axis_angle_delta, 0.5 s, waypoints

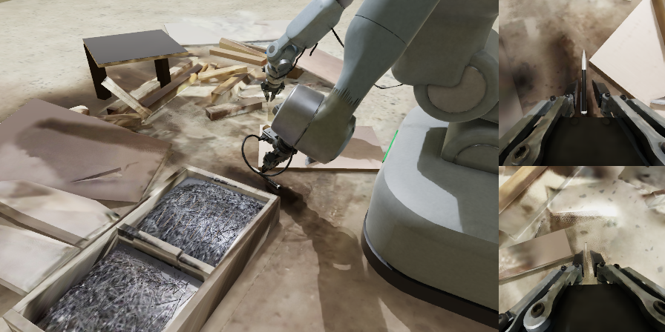R 574 -433 36, 33 -42 -85, -78 -62 0, 14. L 372 8 39, 48 -21 -85, -39 -92 1, 27. Camera -32 881 748, 38 -71 -59, -89 -46 -1

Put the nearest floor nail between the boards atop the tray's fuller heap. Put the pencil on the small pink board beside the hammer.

right position: 0.1 0.3 -0.4; rotation: 0.61 -0.01 0.79 0.4; gripper: 1.4
left position: 0.0 0.0 -0.2; rotation: 0.42 0.82 0.40 0.5; gripper: 2.6
